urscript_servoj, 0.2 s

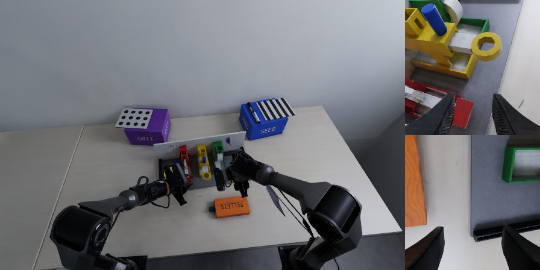R joints 41 97 -63 -17 53 -46, 290 -122 111, 28 -9 -96, 96 10 27, 56. L joints -22 94 -31 63 -30 -20, 298 84 94, 47 -63 -62, -88 -41 -25, 37. Camera -77 17 874, 62 -1 -79, -6 -100 -3
servoj([0.7082, 1.6901, -1.0972, -0.2964, 0.9242, -0.7989]) # right
rq_move(112) # right
servoj([-0.3786, 1.6469, -0.5486, 1.0968, -0.5170, -0.3538]) # left
rq_move(160) # left

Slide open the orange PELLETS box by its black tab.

servoj([0.6215, 1.6656, -1.0295, -0.1607, 0.9029, -0.5883]) # right
rq_move(96) # right
servoj([-0.4406, 1.7451, -0.5229, 1.2996, -0.6855, -0.4539]) # left
rq_move(156) # left
